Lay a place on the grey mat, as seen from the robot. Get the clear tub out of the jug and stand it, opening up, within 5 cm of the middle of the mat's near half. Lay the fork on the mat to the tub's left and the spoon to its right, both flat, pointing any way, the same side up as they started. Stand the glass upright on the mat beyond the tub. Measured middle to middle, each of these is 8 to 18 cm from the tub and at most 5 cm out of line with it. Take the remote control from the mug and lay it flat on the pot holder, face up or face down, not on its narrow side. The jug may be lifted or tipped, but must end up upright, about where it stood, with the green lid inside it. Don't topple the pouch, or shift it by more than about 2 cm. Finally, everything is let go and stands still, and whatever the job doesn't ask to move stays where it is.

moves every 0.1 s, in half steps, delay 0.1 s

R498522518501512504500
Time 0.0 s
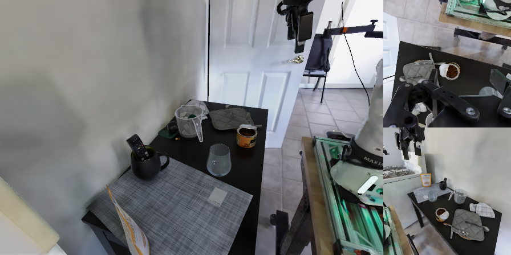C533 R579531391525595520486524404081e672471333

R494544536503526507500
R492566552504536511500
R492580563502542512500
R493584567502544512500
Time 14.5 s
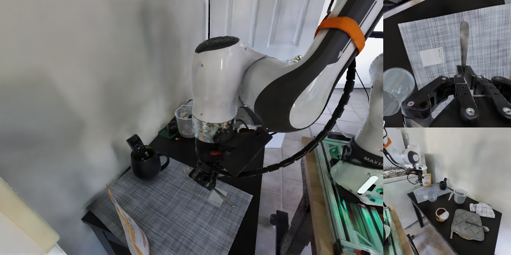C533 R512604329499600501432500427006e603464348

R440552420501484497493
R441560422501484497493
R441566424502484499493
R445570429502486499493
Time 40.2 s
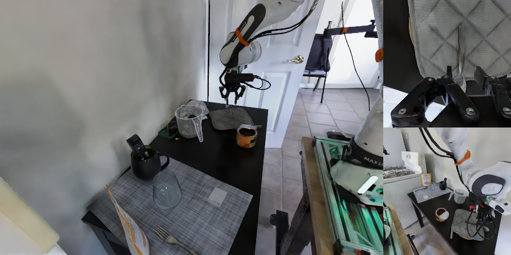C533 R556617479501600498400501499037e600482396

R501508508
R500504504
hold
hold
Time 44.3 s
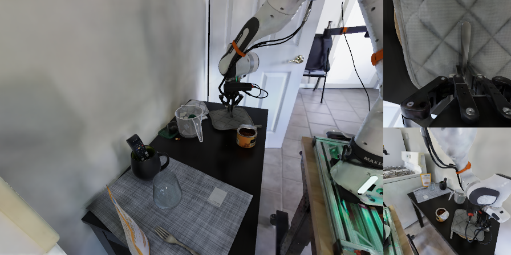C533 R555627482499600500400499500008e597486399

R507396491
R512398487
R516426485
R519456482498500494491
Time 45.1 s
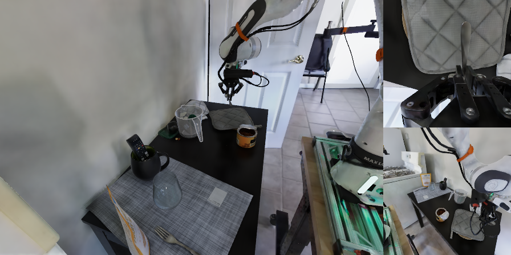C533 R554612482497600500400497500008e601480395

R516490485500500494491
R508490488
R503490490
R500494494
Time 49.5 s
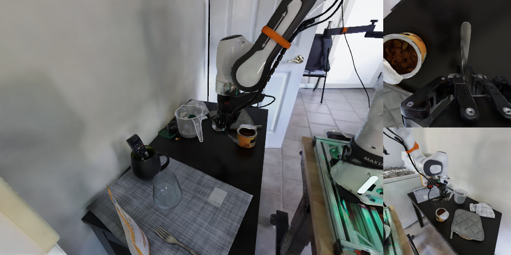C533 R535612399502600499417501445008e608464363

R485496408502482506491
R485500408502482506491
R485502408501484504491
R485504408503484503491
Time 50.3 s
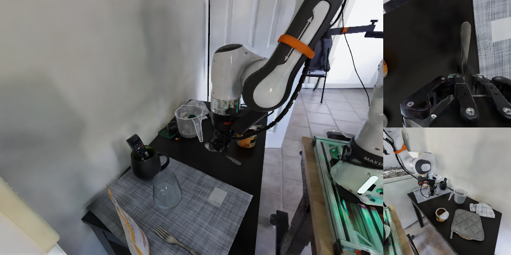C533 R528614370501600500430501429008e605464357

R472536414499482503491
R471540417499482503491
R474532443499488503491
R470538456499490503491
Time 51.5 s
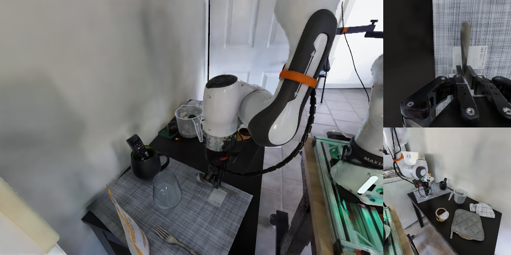C533 R521626350500600500444500417008e591471356

R485520499
R485522501
R485522501
R487518500
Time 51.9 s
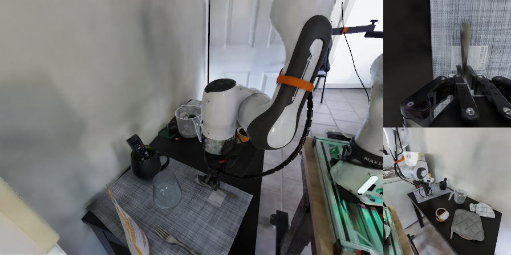C533 R520629349500600500444500417008e588472357

R487512500
R490508502
R490504502
R492504501
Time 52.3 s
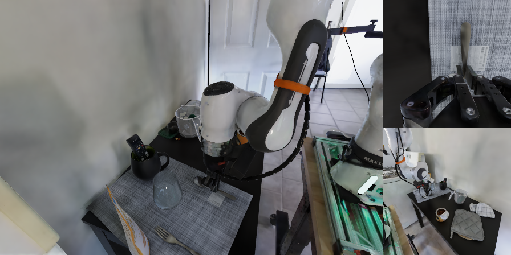C533 R519630349500600500444500417008e587473357

R492504501
R494504500
R496504501
hold
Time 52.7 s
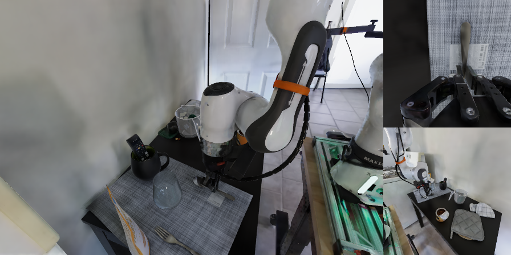C533 R518630349499600500444500417008e586473357

hold
hold
hold
hold
R500498500500500500517
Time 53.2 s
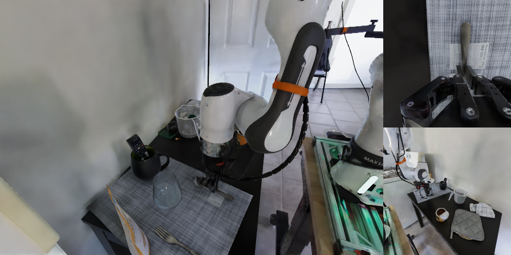C533 R518631350499600500443500418008e586474357

R500498500500500500517
R500498500500500500517
R502498499500500500510
hold
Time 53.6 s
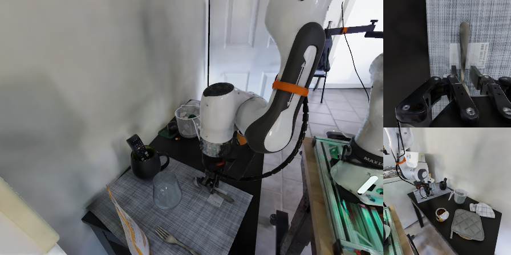C533 R518631350499600500443500418024e586474357

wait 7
R500470500503500501500
R498442501504500505500
R481402507509498512500
R469372514513498518500
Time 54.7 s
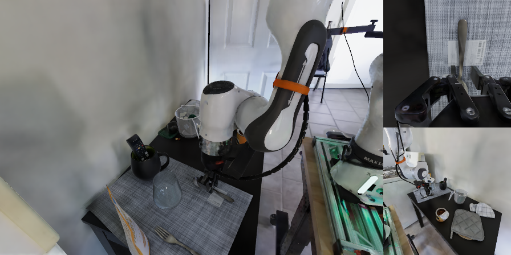C533 R516628350497600501444499417025e588472356

R453362524519496523540
R442364533520496525540
R430378541522496526540
R418394548520498525536
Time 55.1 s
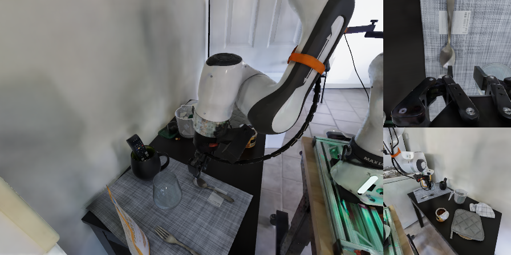C533 R506610352483598508446497416039e598466353

R413416548519498523528
R412434544516498520520
R414448539515498518512
R411458536515498516500
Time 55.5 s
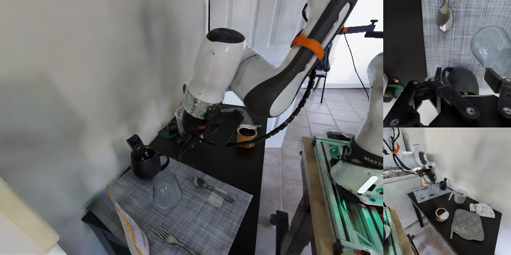C533 R494596358470594516448498415069e602464353

R406466535513498517500
R402474535513498517500
R396482537513498517500
R396490535511498517500
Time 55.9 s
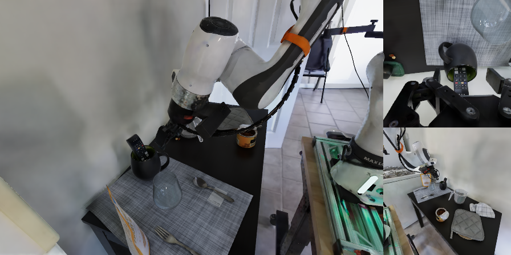C533 R482589363461589523449499414071e600465353

R401496533510498515500
R416502527507498514500
R427510523506496511500
R437512519505496509500
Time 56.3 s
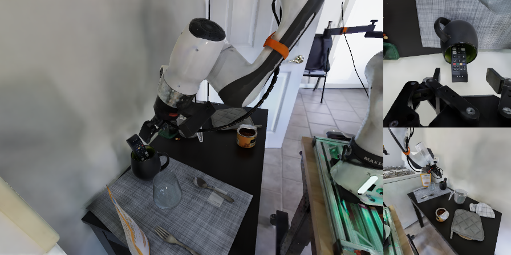C533 R470586368454584527449500414071e594469354

R442514517505498509500
R448514515505498507500
R456514512504498505500
R461516510
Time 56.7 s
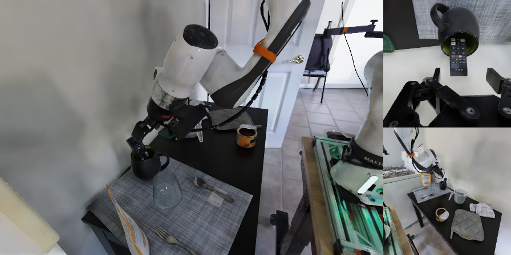C533 R465587369451582528450500414071e590471354

R466518511
R470520511
R470522511
R474520510
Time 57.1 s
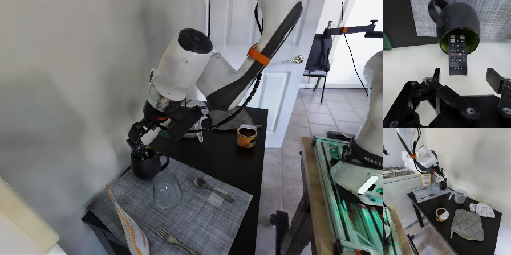C533 R462588370450582529450500414071e587473354

R478516508
R481512505
R482508504
R485506506
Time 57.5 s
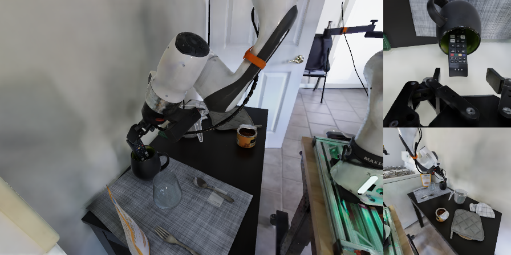C533 R461590371450582529450500413071e586474354

R487506505
R493506503
R496504501
hold
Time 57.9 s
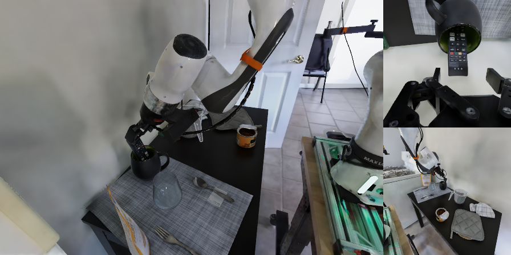C533 R459591371450582529450500413071e584475354

hold
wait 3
R495520508501504502500
R485540516501508502500
R475556520501508502500
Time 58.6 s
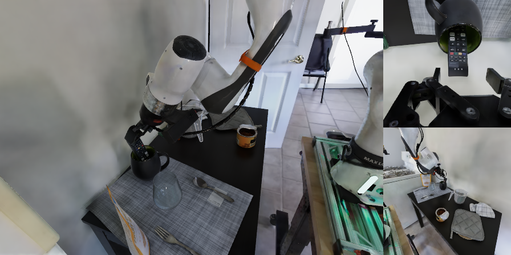C533 R459591372450581530450500414071e583475354

R465566520
R461560517
R463550514
R470532511
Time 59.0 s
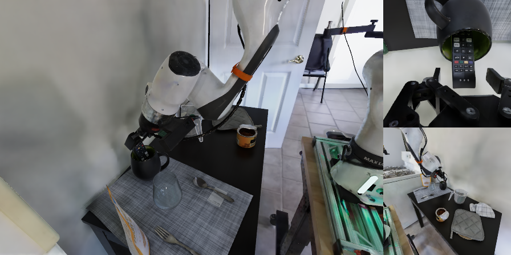C533 R456600375451581531448501415071e577480354

R479520506
R486508503
R492502501
R494500500
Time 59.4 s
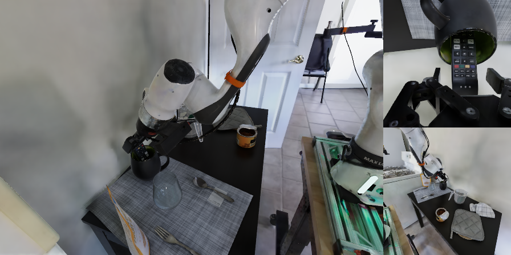C533 R454602376450581531448501415071e574483354

R496502500
R497502499498502501460
R498504501500502500460
R498504501500500500460
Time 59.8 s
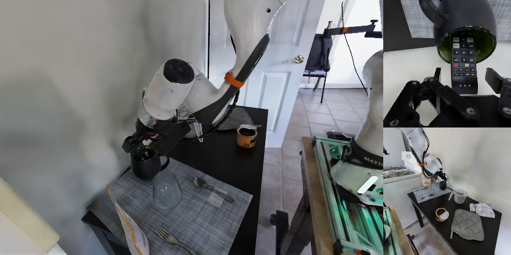C533 R453602376450581531447500415065e574483354

R498502501500500500460
R500502500500500500460
R500500500500500500460
R500500500500500500460
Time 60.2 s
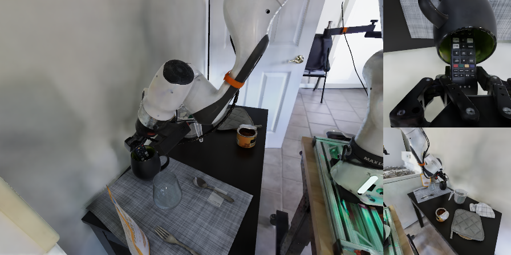C533 R453603376450581531447500415042e574484354

R500500500500500500460
R500500500500500500460
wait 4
R502480499
R504460499
R504434499
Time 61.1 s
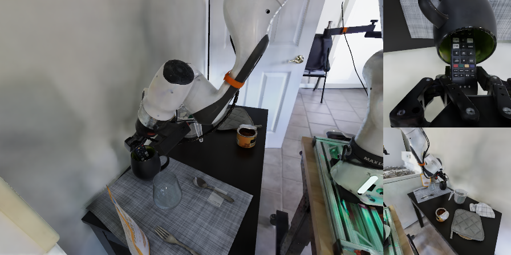C533 R453603376450581531447500415042e574483354

R504412499
R506392504
R511384507
R516384509
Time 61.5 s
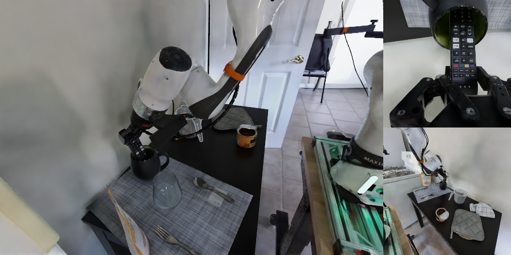C533 R449591375448580531448498415042e578480355

R522388509502500493490
R526404505502500493490
R529422504500500494490
R532450501499500492490
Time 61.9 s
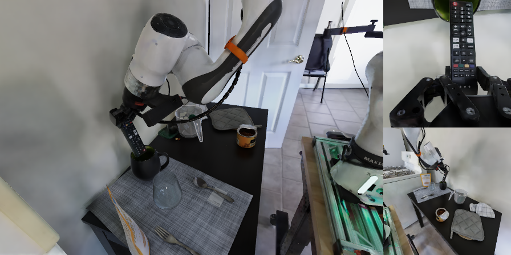C533 R447576377447579531448498415042e583475356

R534474500499500492490
R534490500498500490490
R534498500498500490490
R534498500499500492490
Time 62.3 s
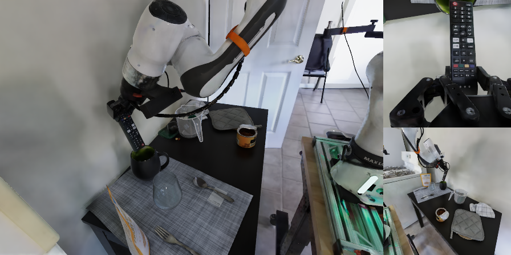C533 R448573377447579531448498415042e586474356

R532496499499500492490
R529492498500500494490
R521490499
R513492500
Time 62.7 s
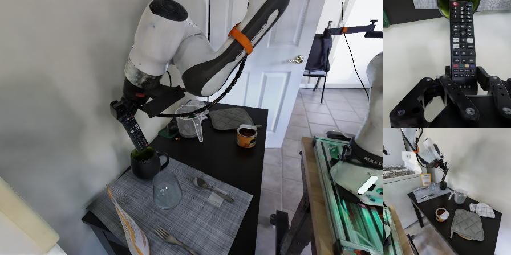C533 R450573377449580531448500415042e587473356

R507496502
hold
R496504501
R494504500
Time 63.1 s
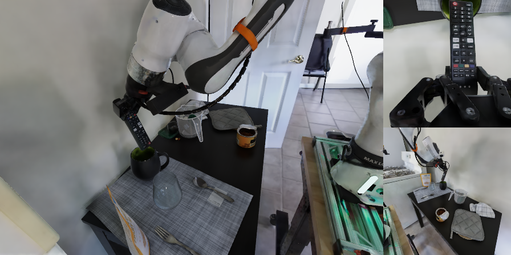C533 R452572377450581531448500415042e589472356

R493502498
R493502498
R493502498
R493502498
R494502500
R492502501
R492502501
R494502500
R492502501
R492502501
R494500500
R494500500
hold
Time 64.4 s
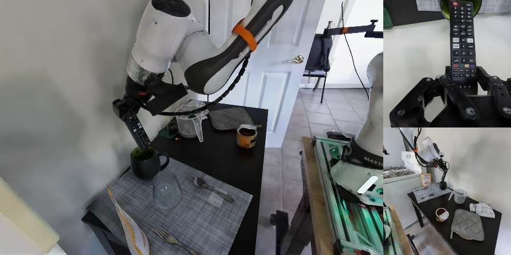C533 R452573377450581531448500415042e588472356

hold
hold
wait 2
R521492516496504495490
R541486534490506491490
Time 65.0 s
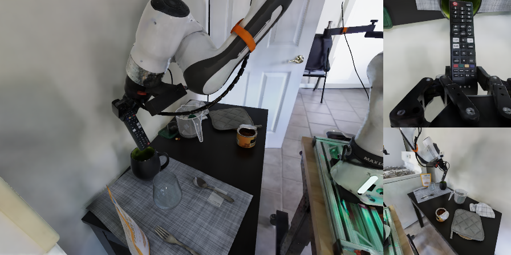C533 R452573377450581531447500415042e588472357

R561488554487508488490
R583492567485508484490
R598496568487508482490
R609502562486508480490
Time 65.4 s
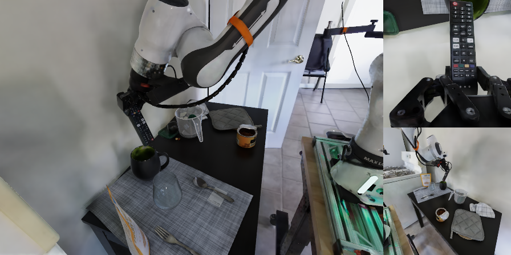C533 R455572385454585527444495418042e590471359

R611506557485506478490
R611508552485506478490
R609510551483506478490
R609512551484506480490
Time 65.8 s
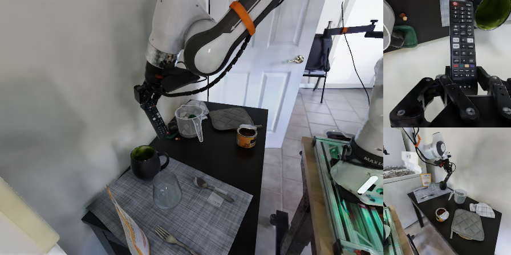C533 R467574397463591521439494421042e595469362

R606514550484506480490
R606514550484506480490
R606516548484506480490
R603514547482506481490
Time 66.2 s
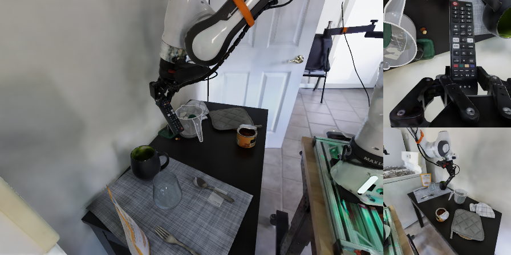C533 R479578407471595515435492425042e599468364

R601516548482506481490
R599516548482506481490
R599516548482506481490
R597516547482508481490
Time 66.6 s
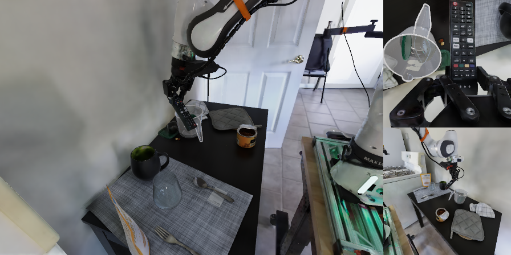C533 R490582417480598508431492428042e600467367

R593516548482508481490
R589516550480508482490
R585518549480506482490
R580522553478506482490
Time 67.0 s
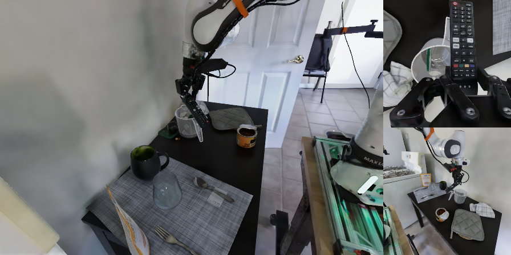C533 R503585426488599501426492433042e602468370

R574526555478506482490
R572530556478508482490
R569532558478508482490
R568534556478508482490
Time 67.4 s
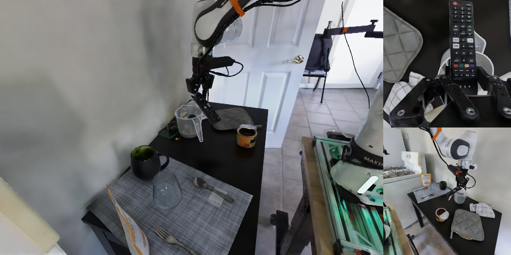C533 R514589436496600494423492437042e601469374

R565534555478508482490
R563534555477508483490
R563534555477508483490
R562536558477508483490
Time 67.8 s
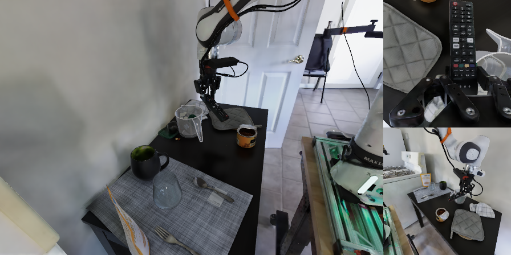C533 R523594444502599486420493441042e599473380

R562538558477508483490
R560538559477508483490
R558540557477508483490
R556542558477508485490
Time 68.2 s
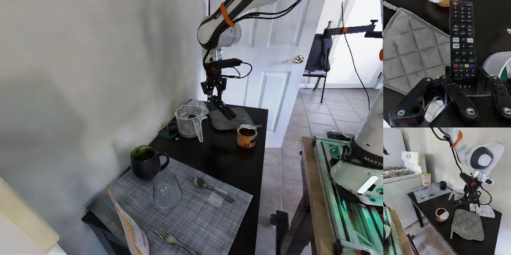C533 R534601454510597476416495446042e596480389

R556544558477508485490
R553548557477508485490
R552552558477510483490
R547554557477510483490
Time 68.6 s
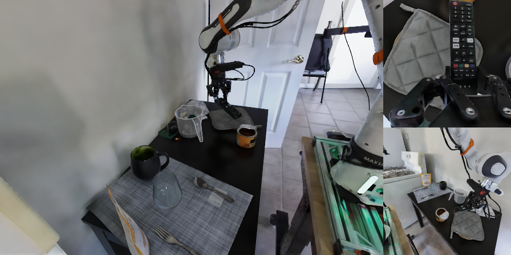C533 R541607462515594469414497449042e594487397

R537556552479508484490
R528554545480508486490
R520548535483506489490
R512540527484506491490
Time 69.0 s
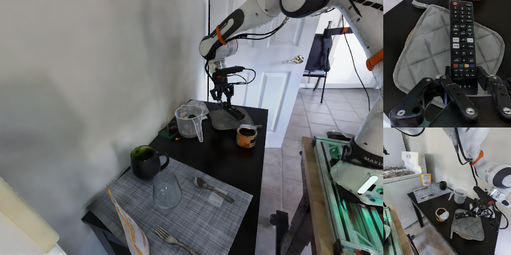C533 R548616470520590461412499453042e591499406

R510530522486504492490
R509520518488504492490
R507508512492504495490
R505504509492504496490
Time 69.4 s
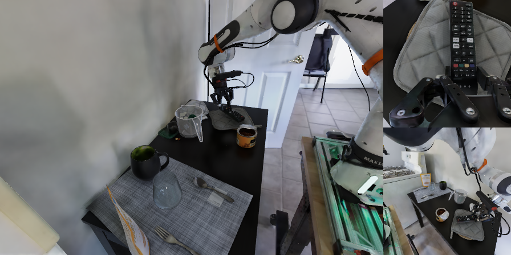C533 R549623473522587456411500454042e589509411

R506504504494504496490
R505504502494504496490
R504508500494504496490
R506510500494504496490
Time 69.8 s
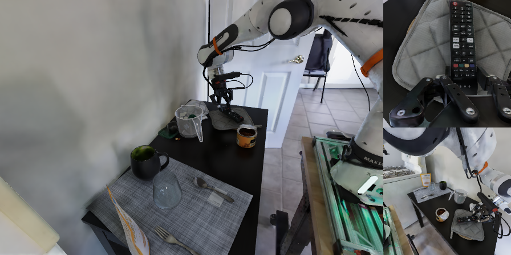C533 R548624475523587456411500454042e589512412

R506504498495504498490
R507500497495504498490
R507498497495504498490
R507498497495504498490
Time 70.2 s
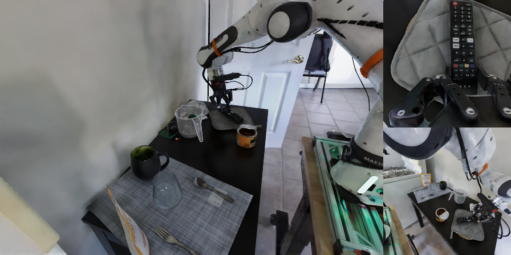C533 R548625475523587456411500454042e588514413

R507498497495504498490
R507498497495504498490
R507498497495504498490
R506498498
